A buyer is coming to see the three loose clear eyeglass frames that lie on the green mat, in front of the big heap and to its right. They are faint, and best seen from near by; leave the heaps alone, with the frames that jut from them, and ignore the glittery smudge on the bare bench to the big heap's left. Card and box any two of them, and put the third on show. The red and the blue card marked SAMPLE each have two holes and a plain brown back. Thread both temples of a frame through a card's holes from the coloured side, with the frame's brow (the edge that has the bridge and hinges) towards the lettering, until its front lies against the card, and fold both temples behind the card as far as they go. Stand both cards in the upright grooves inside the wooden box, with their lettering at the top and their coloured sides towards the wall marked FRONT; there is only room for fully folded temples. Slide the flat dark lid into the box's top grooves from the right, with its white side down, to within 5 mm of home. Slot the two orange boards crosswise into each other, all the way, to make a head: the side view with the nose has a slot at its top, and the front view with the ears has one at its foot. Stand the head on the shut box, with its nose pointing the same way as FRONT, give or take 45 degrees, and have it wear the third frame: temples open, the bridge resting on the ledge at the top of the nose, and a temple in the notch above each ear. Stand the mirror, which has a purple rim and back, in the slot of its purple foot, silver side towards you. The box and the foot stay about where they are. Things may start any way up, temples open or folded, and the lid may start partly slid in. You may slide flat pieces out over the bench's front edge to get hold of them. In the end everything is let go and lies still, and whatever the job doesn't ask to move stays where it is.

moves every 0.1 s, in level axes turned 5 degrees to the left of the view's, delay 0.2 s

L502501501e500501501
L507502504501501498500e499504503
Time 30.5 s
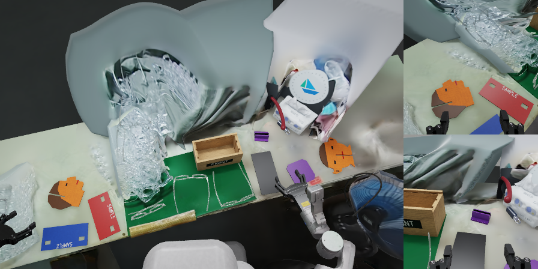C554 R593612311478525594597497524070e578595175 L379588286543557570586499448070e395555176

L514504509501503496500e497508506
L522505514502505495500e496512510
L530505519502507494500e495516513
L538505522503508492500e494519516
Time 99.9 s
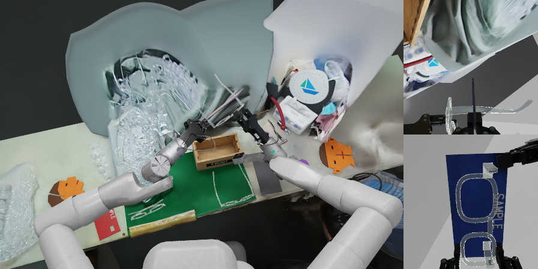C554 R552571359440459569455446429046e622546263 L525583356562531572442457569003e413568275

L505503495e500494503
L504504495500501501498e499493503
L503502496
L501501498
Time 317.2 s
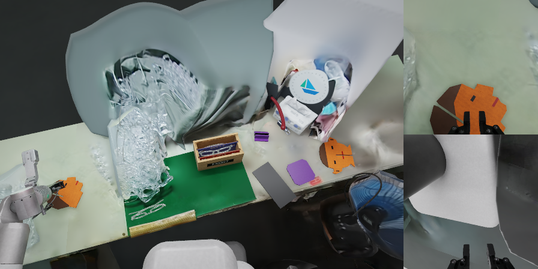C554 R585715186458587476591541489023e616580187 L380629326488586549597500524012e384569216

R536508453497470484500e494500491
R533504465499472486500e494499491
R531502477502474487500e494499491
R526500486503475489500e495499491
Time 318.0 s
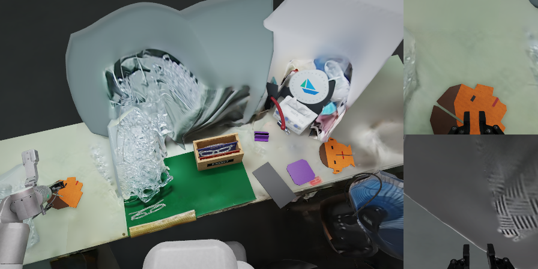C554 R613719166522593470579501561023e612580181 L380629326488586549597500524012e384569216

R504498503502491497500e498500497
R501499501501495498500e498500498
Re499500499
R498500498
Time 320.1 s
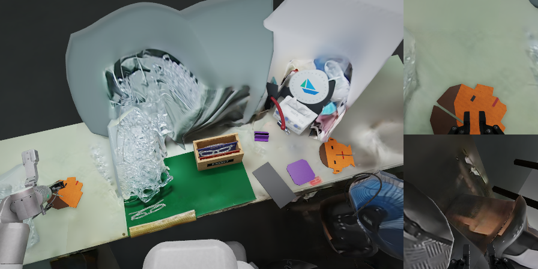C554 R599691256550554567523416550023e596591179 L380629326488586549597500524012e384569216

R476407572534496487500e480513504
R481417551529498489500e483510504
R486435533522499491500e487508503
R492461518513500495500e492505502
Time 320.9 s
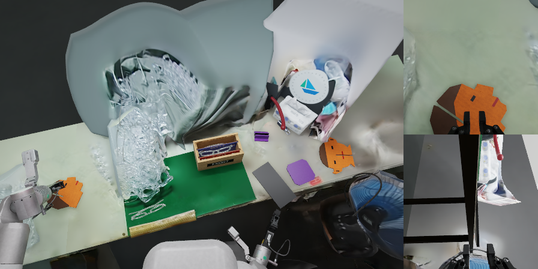C554 R588649286551500586500400500023e587596181 L380629326488586549597500524012e384569216

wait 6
R504500506
R507500512
R508499513
R505499508
R504500506e496501500
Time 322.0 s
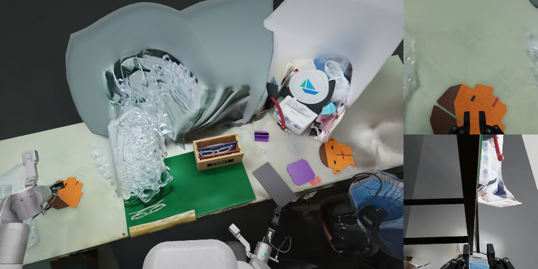C554 R590649289551500586500400500023e588597182 L380629326488586549597500524012e384569216

R505501506499501500500e496501500
R505501505
R503500506
R504499507
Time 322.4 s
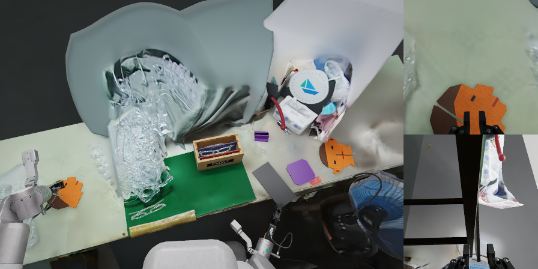C554 R592649292552500585499400501023e588598183 L380629326488586549597500524012e384569216

R505499506
R503500504
R501500502500500501477
R501501500500500501477
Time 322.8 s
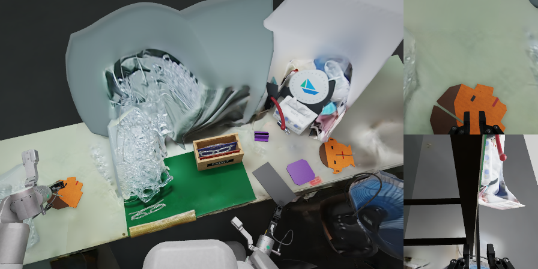C554 R593648294552500585500400500023e588598184 L380629326488586549597500524012e384569216

R500500500500500500487
hold
hold
hold
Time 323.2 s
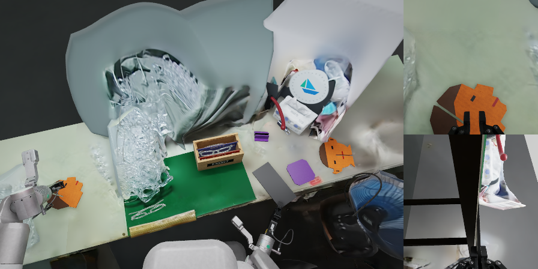C554 R593649294552500585500400500004e590597184 L380629326488586549597500524012e384569216

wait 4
R499487498
R499474497
R510469505501493501497
R522471514501487502497
R529475520501485500497
R526479521501485500497
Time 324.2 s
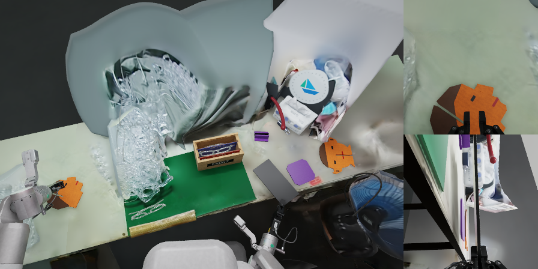C554 R599637298542501591502400500004e600590183 L380629326488586549597500524012e384569216

R522484518501487500497
R520484521501486500497
R520486524500483501497
R516489518501488499497
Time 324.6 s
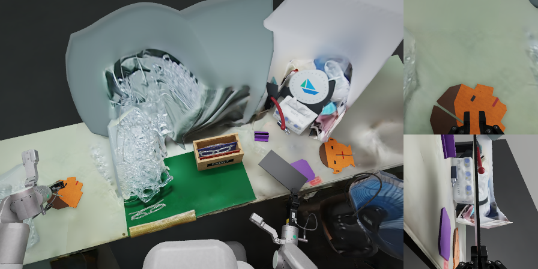C554 R606632305526500597505400499004e614581186 L380629326488586549597500524012e384569216

R514491519501488499497
R512491525501483502497
R515488530501481500497
R512491530501481500497
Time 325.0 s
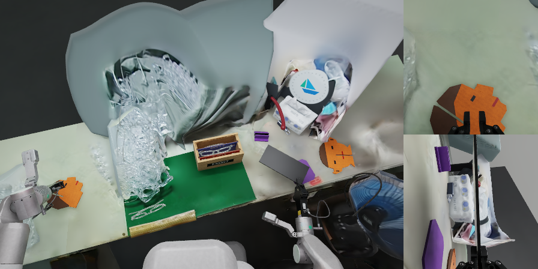C554 R611628315500499600508400499004e624574194 L380629326488586549597500524012e384569216

R506495531502481501497
R503497532502481501497
R498499532502482501497
R496499533503482501497
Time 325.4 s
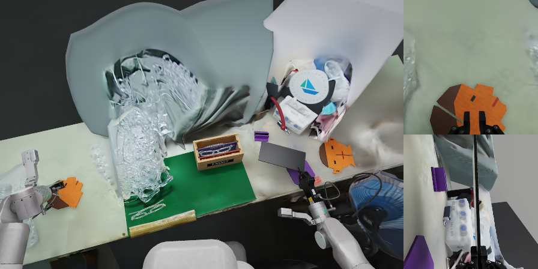C554 R612627324475498597510401501004e627573205 L380629326488586549597500524012e384569216

R489504534503482502497
R488504534503484502497
R490500525503491502497
R493497523502496501497
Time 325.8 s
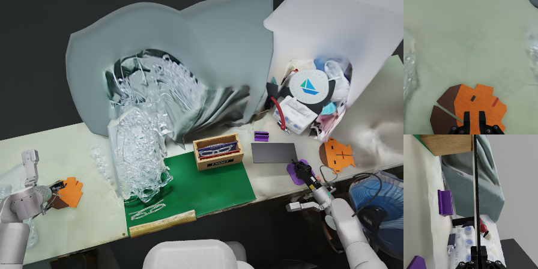C554 R607631334449497586511401503004e624581219 L380629326488586549597500524012e384569216

R491501519501495501497
R491500518501495502497
R494498515501497501497
R496497513
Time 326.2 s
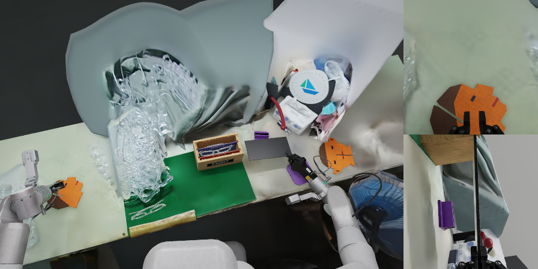C554 R604632342443495582512401502004e619585230 L380629326488586549597500524012e384569216

R497498511
R497498509
R497498508
R497499508
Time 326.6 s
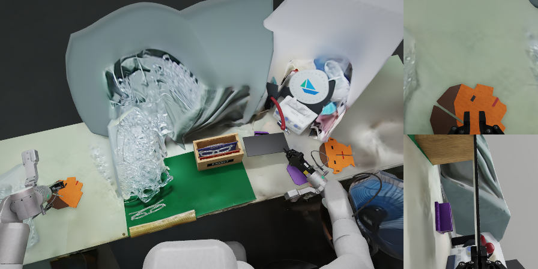C554 R603631346442494581512401501004e617587235 L380629326488586549597500524012e384569216

R496499508
R496499507
R497499504
R498500502
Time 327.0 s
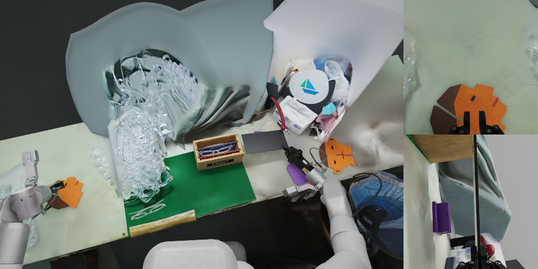C554 R603631349442494581512401501004e616587237 L380629326488586549597500524012e384569216

hold
hold
hold
hold
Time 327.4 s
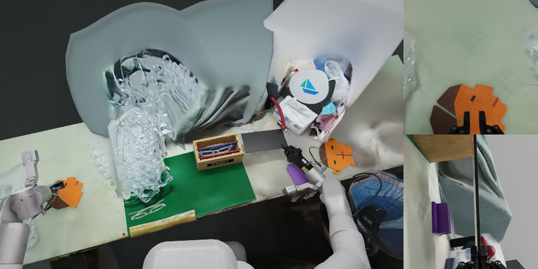C554 R602631349442494581512401501004e615587238 L380629326488586549597500524012e384569216

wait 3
R498499501
R495499503500499500497
R495498503
R498499501
hold
hold
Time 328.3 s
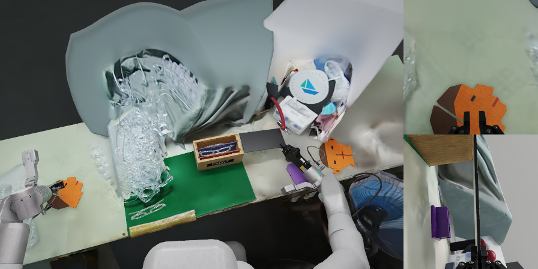C554 R601630350441494581512401502004e615587238 L380629326488586549597500524012e384569216

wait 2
R498499500500499500504
R496498499500499499500
R495496500501499497500
R496495499501500496500
R496495499500500496500
R496495498500499497500
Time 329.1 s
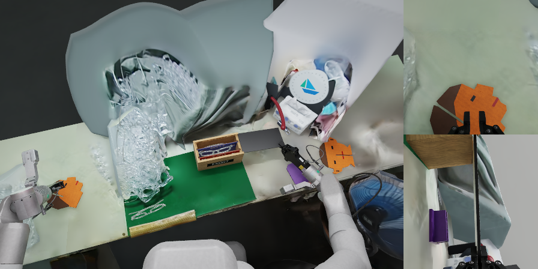C554 R599629350440495580509400501004e616586237 L380629326488586549597500524012e384569216

R496495499500499496500
R495495500501500496500
R497496499
hold
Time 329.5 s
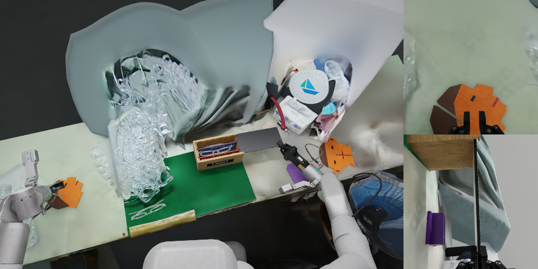C554 R596627350440498580504400500004e619585234 L380629326488586549597500524012e384569216

hold
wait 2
R496499500
R490497499500500498500
R484498498
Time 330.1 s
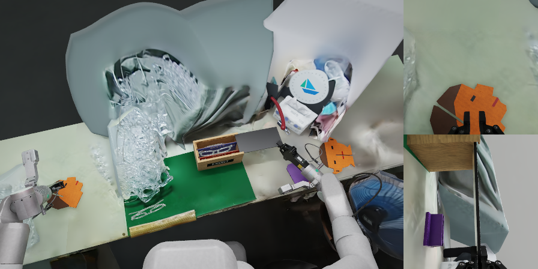C554 R596627350440498580503400500004e619585233 L380629326488586549597500524012e384569216

R482499497
R481500496
R484500496
R487500497
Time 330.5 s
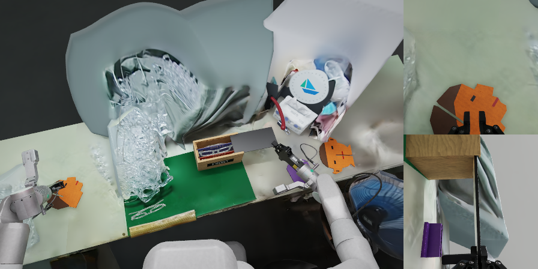C554 R590626349440499580502400500004e620585230 L380629326488586549597500524012e384569216

R493500499
R494500499
R493500499
R491500498
